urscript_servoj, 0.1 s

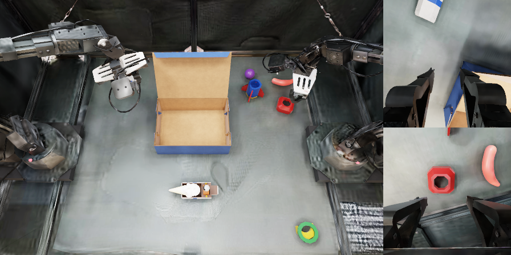R joints -57 -13 47 0 55 -39, 196 -345 81, 0 -1 -100, 95 -32 0, 60. L joints 32 -8 27 0 63 101, 179 191 155, 5 -10 -99, 34 -93 12, 34. Camera -295 -15 828, 43 2 -90, 1 -100 -2
servoj([-1.0006, -0.2353, 0.8259, 0.0060, 0.9621, -0.6826]) # right
rq_move(5) # right
servoj([0.5651, -0.1382, 0.4721, -0.0023, 1.1068, 1.7703]) # left
rq_move(114) # left

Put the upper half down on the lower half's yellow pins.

rq_move(4) # right
servoj([0.6721, -0.0854, 0.4676, -0.0010, 1.0877, 1.9468]) # left
rq_move(51) # left
